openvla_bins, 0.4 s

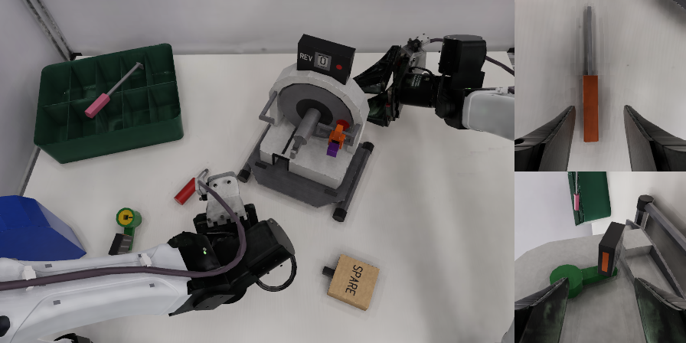R 177 -140 732, -85 -20 48, 31 55 78, 63. L -34 122 684, 0 -29 96, 98 -21 -6, 44. Camera 703, -5 -50 -86

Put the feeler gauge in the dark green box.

111 122 136 120 143 117 193 128 129 130 128 127 130 131
